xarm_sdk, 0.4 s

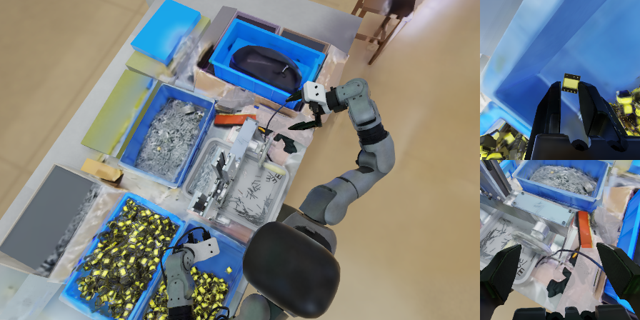R 173 -341 263, 68 43 -59, 52 -85 -3, 82. L 235 127 66, 2 -20 -98, -71 68 -16, 18. Camera 146 -6 853, 13 -23 -96, -86 -50 0
right.set_servo_cartesian([172.6, -341.0, 262.9, -177.5, -53.9, 29.2])
right.set_gripper_position(850)
left.set_servo_cartesian([234.8, 126.6, 66.1, -170.9, -7.4, -134.8])
left.set_gripper_position(182)

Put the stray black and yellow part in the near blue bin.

left.set_servo_cartesian([240.2, 131.5, 53.6, -169.3, -3.4, -139.7])
left.set_gripper_position(39)
